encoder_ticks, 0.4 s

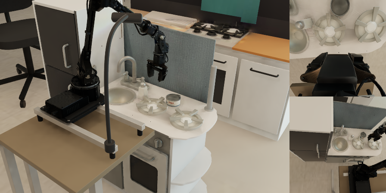R joints -28 12 27 0 57 -22, 246 -135 175, -8 3 -100, -12 -99 -2, 48. Camera -673 -779 732, 69 52 -50, 60 -80 0
1732,2182,2350,2052,2696,1795,48

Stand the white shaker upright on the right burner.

1829,2206,2400,2084,2569,1814,48
